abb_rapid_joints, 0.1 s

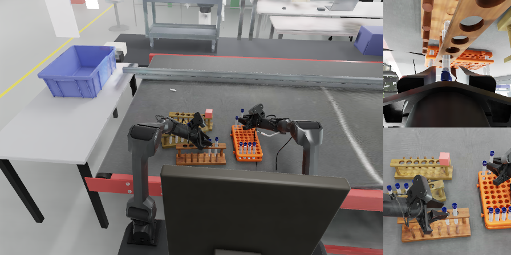R joints -1 122 -79 -71 -43 48, 550 -158 102, 70 65 -31, -68 73 -2, 11. L joints -14 105 -66 -70 49 108, 363 39 116, 19 -79 -58, 97 24 0, 36. Camera -548 135 927, 78 -2 -63, -2 -100 0
T_ROB_R: MoveAbsJ [-0.7,122.2,-78.8,-71.4,-43.0,47.9], vmax, fine, tool0;
T_ROB_R: g_MoveTo 11.1;
T_ROB_L: MoveAbsJ [-13.8,105.2,-66.2,-70.2,49.0,107.8], vmax, fine, tool0;
T_ROB_L: g_MoveTo 35.5;

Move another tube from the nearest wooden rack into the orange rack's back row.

T_ROB_R: MoveAbsJ [-1.0,124.0,-78.1,-70.6,-44.7,46.3], vmax, fine, tool0;
T_ROB_R: g_MoveTo 3.1;
T_ROB_L: MoveAbsJ [-14.8,105.4,-66.9,-70.3,47.9,106.6], vmax, fine, tool0;
T_ROB_L: g_MoveTo 36.3;
